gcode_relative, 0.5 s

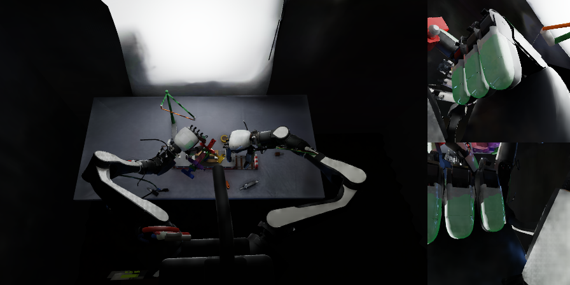R 301 -106 173, -69 26 -67, -41 -91 8, 56, tips 28 108 71, 34 29 79, 15 70 -3, 30 67 -19, 44 66 -31. L 408 42 128, 20 -65 -73, 65 -46 60, 11, tips 9 -92 84, 7 -54 86, 16 -80 19, 36 -79 13, 54 -79 7. Camera -132 25 1203, 46 -3 -89, -1 -100 2

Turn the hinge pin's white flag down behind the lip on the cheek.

T1 G91 G1 X4.3 Y6.4 Z-4.1 A-6.2 B-14.9 C23.0 S61.3
T2 G91 G1 X0.0 Y0.0 Z0.0 A0.0 B0.0 C0.0 S0.0
